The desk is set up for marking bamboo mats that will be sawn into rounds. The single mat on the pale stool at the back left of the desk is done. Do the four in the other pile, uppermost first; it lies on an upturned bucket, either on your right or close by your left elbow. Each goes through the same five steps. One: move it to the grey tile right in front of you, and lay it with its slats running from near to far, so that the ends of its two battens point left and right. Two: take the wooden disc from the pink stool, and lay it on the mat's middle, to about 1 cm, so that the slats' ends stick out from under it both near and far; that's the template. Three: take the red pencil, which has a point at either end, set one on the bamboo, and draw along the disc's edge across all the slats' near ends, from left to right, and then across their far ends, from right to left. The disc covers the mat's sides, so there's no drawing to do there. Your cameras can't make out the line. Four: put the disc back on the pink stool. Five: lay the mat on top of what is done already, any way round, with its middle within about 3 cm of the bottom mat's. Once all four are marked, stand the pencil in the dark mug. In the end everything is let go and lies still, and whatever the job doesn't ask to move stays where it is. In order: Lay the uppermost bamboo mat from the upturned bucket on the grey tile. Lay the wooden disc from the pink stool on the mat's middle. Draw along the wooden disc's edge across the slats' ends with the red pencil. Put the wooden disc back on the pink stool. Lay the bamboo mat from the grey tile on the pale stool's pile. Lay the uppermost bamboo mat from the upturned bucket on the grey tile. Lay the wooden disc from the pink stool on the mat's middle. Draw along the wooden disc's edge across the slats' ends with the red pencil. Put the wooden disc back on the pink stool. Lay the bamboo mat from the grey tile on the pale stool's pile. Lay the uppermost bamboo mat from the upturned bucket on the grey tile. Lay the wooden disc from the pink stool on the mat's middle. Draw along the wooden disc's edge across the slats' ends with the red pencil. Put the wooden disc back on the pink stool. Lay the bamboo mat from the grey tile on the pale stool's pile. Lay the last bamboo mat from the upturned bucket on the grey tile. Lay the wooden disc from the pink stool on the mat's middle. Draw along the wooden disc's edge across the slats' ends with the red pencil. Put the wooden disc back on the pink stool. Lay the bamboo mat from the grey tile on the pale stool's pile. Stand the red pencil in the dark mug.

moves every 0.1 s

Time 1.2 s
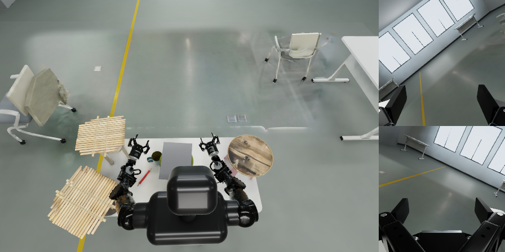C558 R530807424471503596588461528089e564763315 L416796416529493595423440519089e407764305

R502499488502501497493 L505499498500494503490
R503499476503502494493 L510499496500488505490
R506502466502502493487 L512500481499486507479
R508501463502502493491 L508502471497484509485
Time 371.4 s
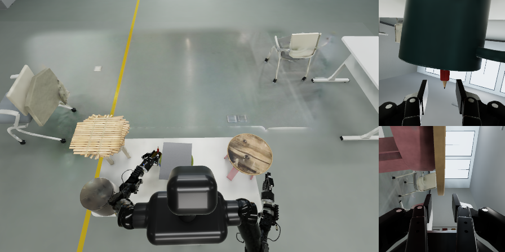C558 R628795347521500598501400500031e579759243 L440821395545521587589486458040e405767295

L484493474e477496469
L488497482e488499477
L489494482
L490486480
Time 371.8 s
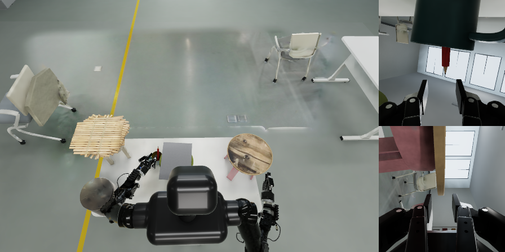C558 R628795347521500598501400500031e579759243 L437817388545522587589486457040e398765286

L487484481
L488486484
L493493491
L496500496
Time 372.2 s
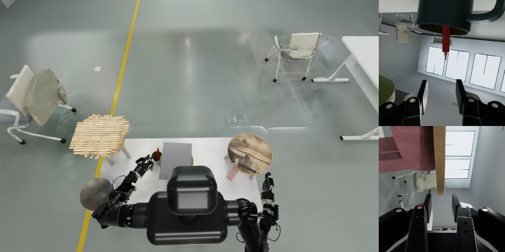C558 R628795347521500598501400500031e579759243 L434811383545522587589486458040e392761280

L498502498
L498502499
L498502499
L498501499
L499501499
Le502503497
hold
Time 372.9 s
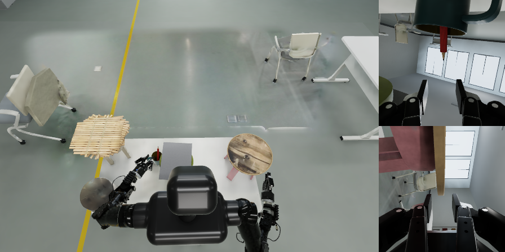C558 R628795347521500598501400500031e579759243 L433812383544523587590487458040e392761280

L502501499
hold
hold
hold
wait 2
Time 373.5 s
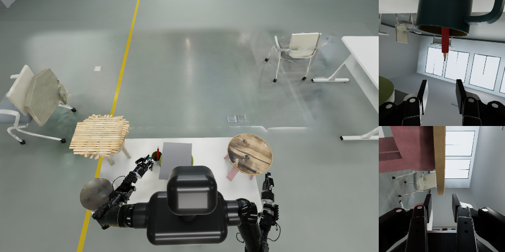C558 R628795347521500598501400500031e579759243 L434812383544523587590486458040e393761279

hold
hold
hold
hold
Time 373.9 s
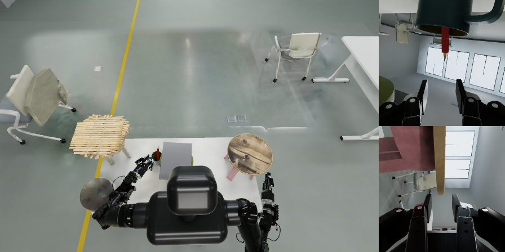C558 R628795347521500598501400500031e579759243 L434812383544523587590486458040e393761279

hold
hold
hold
hold
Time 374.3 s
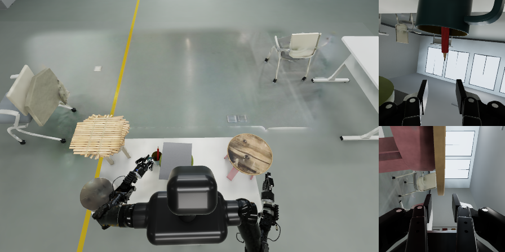C558 R628795347521500598501400500031e579759243 L434812383544523587590486458040e393761279

hold
hold
hold
hold
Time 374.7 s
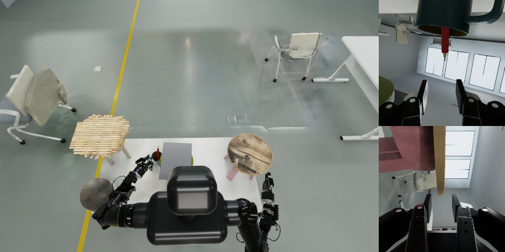C558 R628795347521500598501400500031e579759243 L434812383544523587590486458040e393761279

done
